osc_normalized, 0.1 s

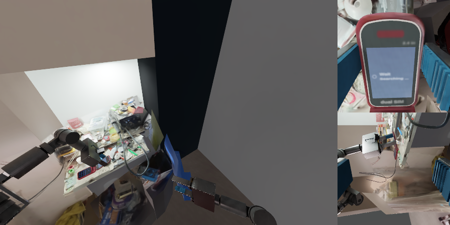R 293 -34 184, 41 89 -21, -8 -19 -98, 74. L 467 410 90, 17 -25 -95, -84 -54 -1, 51. Base. Camera 56 1 757, 81 0 -58, 0 -100 0

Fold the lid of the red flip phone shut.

[0.000, 0.000, 0.000, 0.000, 0.000, 0.000, -1.00, -0.061, -0.128, 0.090, 0.007, 0.009, -0.092, 0.71, 0.000, 0.000, 0.000]
